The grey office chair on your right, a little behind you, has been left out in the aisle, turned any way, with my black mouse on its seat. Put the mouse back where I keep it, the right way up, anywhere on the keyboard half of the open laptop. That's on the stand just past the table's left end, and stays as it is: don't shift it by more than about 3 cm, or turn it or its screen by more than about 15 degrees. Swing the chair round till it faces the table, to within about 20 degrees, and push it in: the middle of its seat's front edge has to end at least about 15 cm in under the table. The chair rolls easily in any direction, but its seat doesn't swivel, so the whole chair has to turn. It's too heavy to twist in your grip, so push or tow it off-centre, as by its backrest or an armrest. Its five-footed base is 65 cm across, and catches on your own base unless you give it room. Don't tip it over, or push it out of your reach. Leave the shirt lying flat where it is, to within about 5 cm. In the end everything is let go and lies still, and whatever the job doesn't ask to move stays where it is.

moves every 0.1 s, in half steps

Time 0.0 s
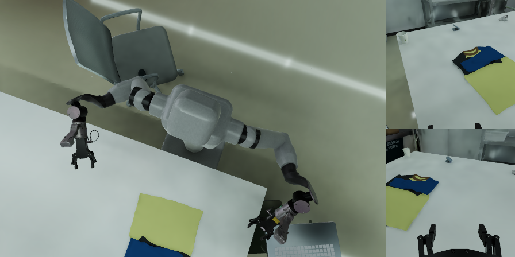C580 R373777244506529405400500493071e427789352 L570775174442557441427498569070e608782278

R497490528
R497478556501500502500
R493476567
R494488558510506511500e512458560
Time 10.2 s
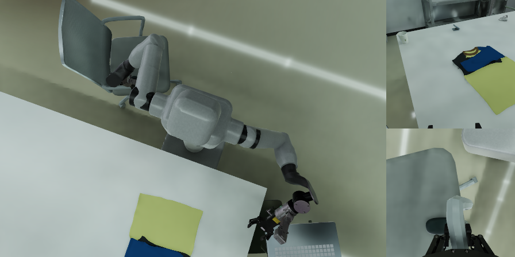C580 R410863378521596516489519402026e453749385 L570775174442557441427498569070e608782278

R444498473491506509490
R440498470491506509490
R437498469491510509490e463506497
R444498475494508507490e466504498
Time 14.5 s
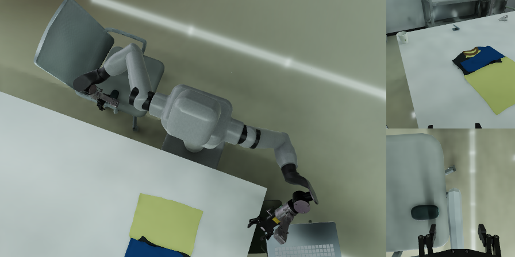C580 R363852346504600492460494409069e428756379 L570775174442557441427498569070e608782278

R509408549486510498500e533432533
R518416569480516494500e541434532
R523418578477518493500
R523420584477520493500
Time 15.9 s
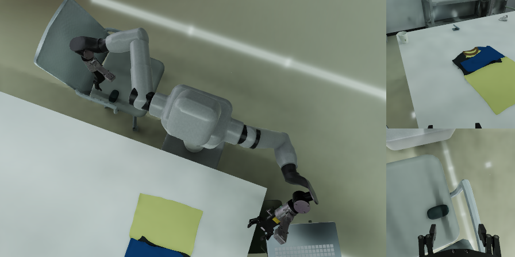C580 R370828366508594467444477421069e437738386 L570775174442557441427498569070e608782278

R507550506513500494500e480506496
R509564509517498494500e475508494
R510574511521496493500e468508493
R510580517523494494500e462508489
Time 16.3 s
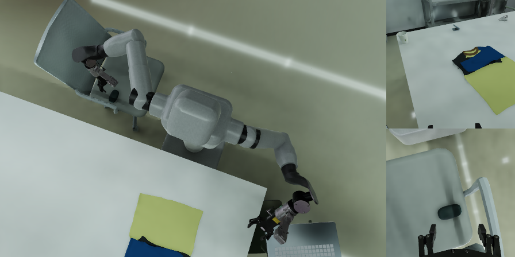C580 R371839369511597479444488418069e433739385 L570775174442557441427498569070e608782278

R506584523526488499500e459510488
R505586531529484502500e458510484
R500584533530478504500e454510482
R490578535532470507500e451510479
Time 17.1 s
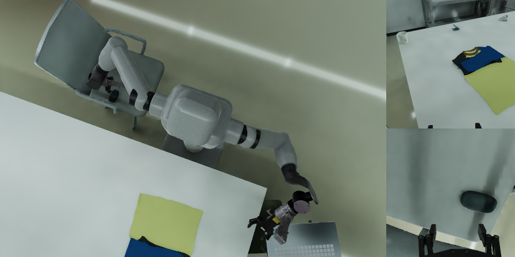C580 R363870383496597523483521404069e414743377 L570775174442557441427498569070e608782278

R457538502515436513500e453502469
R459532492512432508500e454500468
R468528484510428502500e455500466
R472522473504428500500e458498466
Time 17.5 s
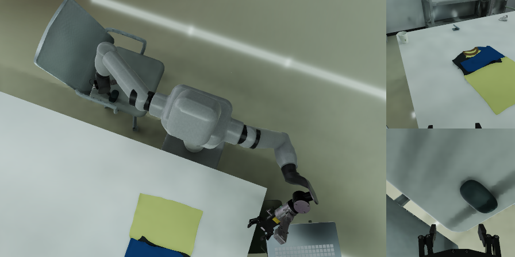C580 R353877380475594521536530412069e403743369 L570775174442557441427498569070e608782278

R487520473504430494500e463496467
R499518474504432489500e465496468
R511514475502436486500e471494470
R518510483501442484500e474494472
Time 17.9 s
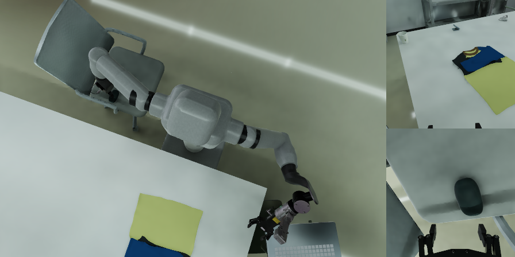C580 R353880374474596511572527436069e397742364 L570775174442557441427498569070e608782278

R524506491501450484500e477494475
R525504497504458485500e481494478
R522502501505466487500e485496483
R516500501502476490500e490496487
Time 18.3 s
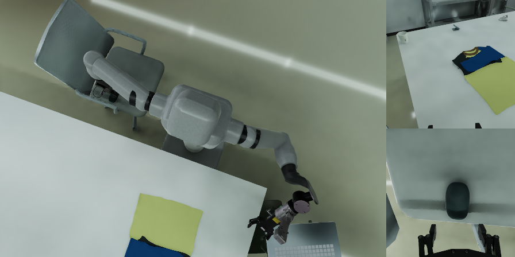C580 R358881372483598505592518465069e393741359 L570775174442557441427498569070e608782278

R510500502501486493500e494498492
R505500502501494497500e498500496
hold
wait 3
R496522506
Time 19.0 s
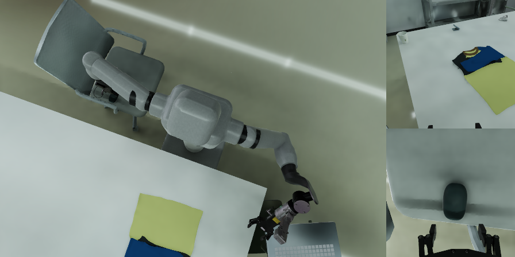C580 R359881373485599505594516469069e392741358 L570775174442557441427498569070e608782278

R492546510500502500500
R491558504498506501500
R488558499
R489558496
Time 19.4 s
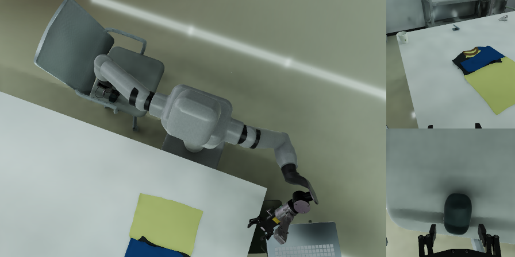C580 R357893376485599506594516469069e399755361 L570775174442557441427498569070e608782278

R492560497
R493550494
R492540493
R493526494
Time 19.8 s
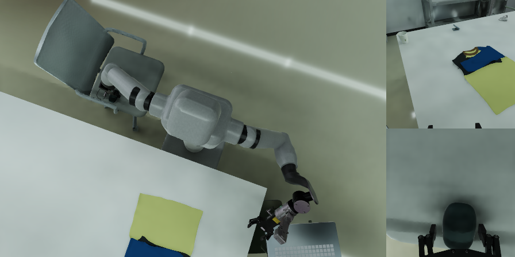C580 R356901376485599506593516468069e404767357 L570775174442557441427498569070e608782278

R497518495
R500510496499502498460
R501504497499502498460
R499502498500500500460
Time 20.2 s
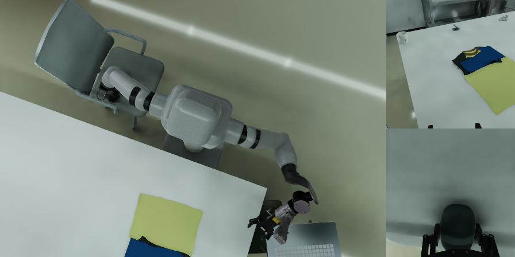C580 R355903375485599505593515467057e404770356 L570775174442557441427498569070e608782278

R502502499500500500460
R502502499500500500460
R508458498
R514416496498502501490
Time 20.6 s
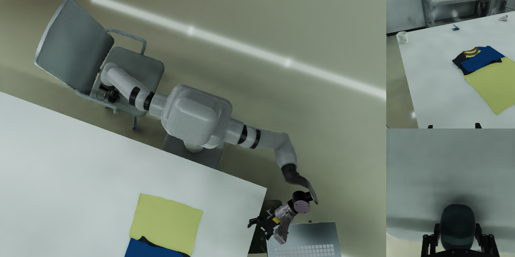C580 R356898373484599504593516466057e403764359 L570775174442557441427498569070e608782278

R536420506494508501490
R562450506488516499490
R550478508492510497490
R544488504492512502490e499474507
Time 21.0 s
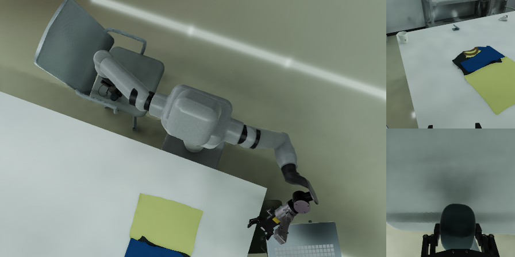C580 R364889374485599499590513458057e400749364 L570775174442557441427498569070e608782278

R555490490486522502490e506476513
R561494498490516498490
R555490495490518498490
R555486486488522499490
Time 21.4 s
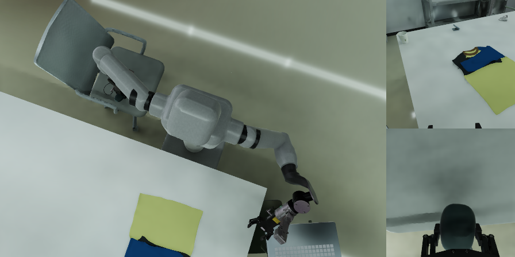C580 R376887371483598492582509443057e401745367 L570775174442557441427498569070e608782278

R558486487490522498490
R533492496497512497490
R523490494497508497490
R524488489497510497490
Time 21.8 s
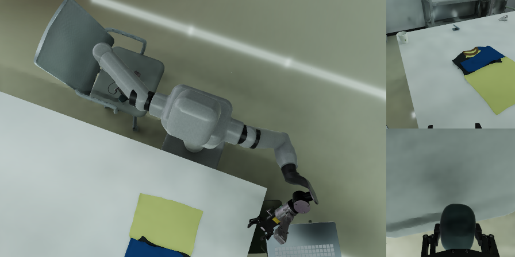C580 R382885369484598490576506436057e402742369 L570775174442557441427498569070e608782278

R526490490497510497490e487486491
R521492493498508496490e483490488
R518494496500506496490
R514494498
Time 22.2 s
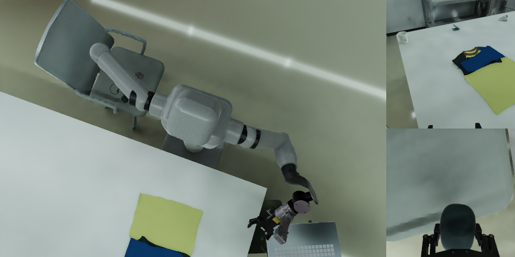C580 R388884367486598489572503431057e400739368 L570775174442557441427498569070e608782278

R509494496497504499490
R508496494
R509496496499504498490e484496485
R509496496499506498490e480496481
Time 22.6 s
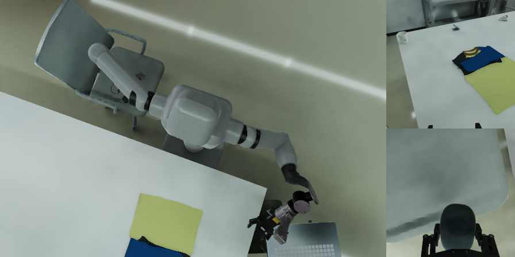C580 R389883367486598488569501428057e399738367 L570775174442557441427498569070e608782278

R509496496
R507498497
hold
hold
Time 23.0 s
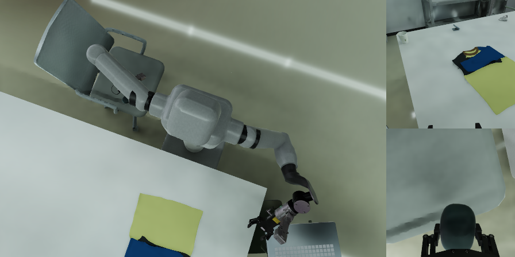C580 R390883366486598488569501428057e398738366 L570775174442557441427498569070e608782278

hold
R522500490505512502490
R545500477511524506490
R557506465513530505490
R555510466512534503490e504522500
